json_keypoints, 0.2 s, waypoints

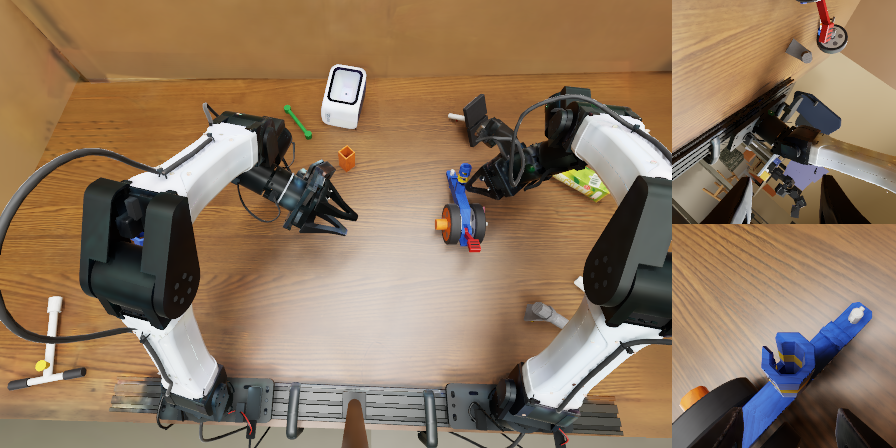R 403 -233 99, 16 51 -84, 65 -70 -30, 46. L 284 25 172, -34 -85 -41, 35 -52 78, 31. Camera 42 6 748, 38 5 -92, 2 -100 -5
{"right": {"points": [383.5, -294.7, 199.8, 381.2, -210.4, 108.3, 424.4, -256.3, 88.7]}, "left": {"points": [324.6, 126.5, 221.1, 293.1, 11.8, 191.4, 275.2, 38.2, 151.8]}}

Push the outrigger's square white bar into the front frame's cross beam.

{"right": {"points": [383.9, -295.2, 201.5, 381.6, -210.1, 110.5, 425.7, -256.4, 90.7]}, "left": {"points": [324.5, 126.6, 221.2, 292.9, 12.0, 191.2, 275.4, 38.0, 152.2]}}
